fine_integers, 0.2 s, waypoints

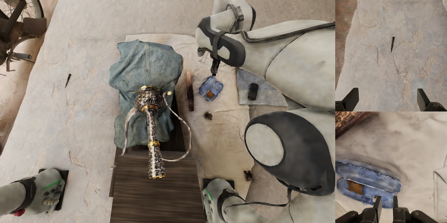R 670 -449 86, -29 -23 -93, 90 -39 -18, 20. L 353 525 390, 47 0 -88, 1 -100 1, 88. Camera 298 -197 685, 20 3 -98, 5 -100 -2
67024,-44866,8605,25269,17167,-5854,2019,35272,52505,39034,30395,183,7649,8780

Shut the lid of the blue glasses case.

68835,-44857,7275,24399,16767,-6918,1971,35274,52505,39035,30395,181,7651,8780
